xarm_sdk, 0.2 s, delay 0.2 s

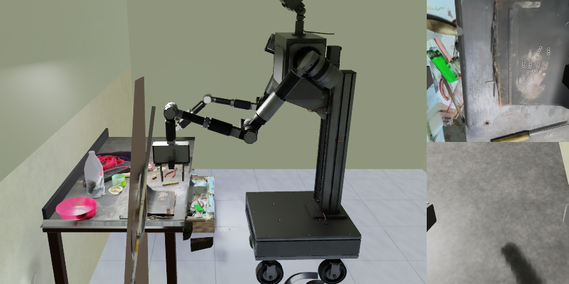R 716 -412 73, 74 0 -67, 0 -100 0, 82. L 666 402 126, 0 0 -100, 100 1 0, 82. Base. Camera 545 2014 881, -3 -94 -34, -100 3 0
right.set_servo_cartesian([715.7, -411.9, 73.0, 179.9, -47.9, -0.1])
right.set_gripper_position(850)
left.set_servo_cartesian([666.0, 401.6, 126.2, -179.8, -0.1, 90.5])
left.set_gripper_position(850)
base.move(0.0, 0.0, 0.0)

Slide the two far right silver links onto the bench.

right.set_servo_cartesian([715.7, -412.0, 73.0, 179.9, -47.9, -0.1])
left.set_servo_cartesian([666.2, 401.6, 126.5, -179.8, -0.1, 90.5])
base.move(19.5, -4.2, -1.8)
